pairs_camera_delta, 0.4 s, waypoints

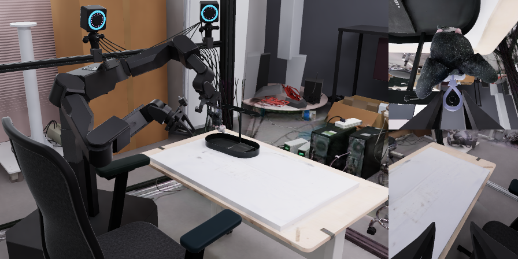R -14 9 1664, 83 55 -4, -26 33 -91, 45. L 113 -112 2071, 48 58 66, -68 -24 70, 24. Camera 797, 0 -94 -34

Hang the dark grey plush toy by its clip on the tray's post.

R: position x=+0 y=+0 z=+0 rotation rx=-0.2 ry=+0.0 rz=-0.3 grip=+1 | L: position x=+6 y=-2 z=+6 rotation rx=-0.3 ry=-0.1 rz=+0.0 grip=-24
